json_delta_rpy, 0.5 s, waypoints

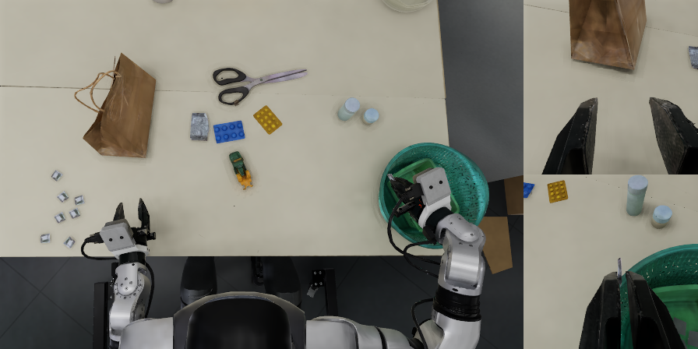R 267 -309 161, 67 34 -66, 43 -90 -3, 3. L 223 231 78, 92 17 -34, 21 -97 9, 36. Camera 163 4 855, 17 -6 -98, 0 -100 6

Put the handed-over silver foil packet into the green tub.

{"right": {"position": {"x": -11.9, "y": -123.5, "z": -48.4}, "rotation": {"roll": -19.2, "pitch": 4.2, "yaw": -7.6}, "grip": 0.00}, "left": {"position": {"x": -72.3, "y": 99.4, "z": -30.7}, "rotation": {"roll": -0.8, "pitch": 16.7, "yaw": 28.1}}}
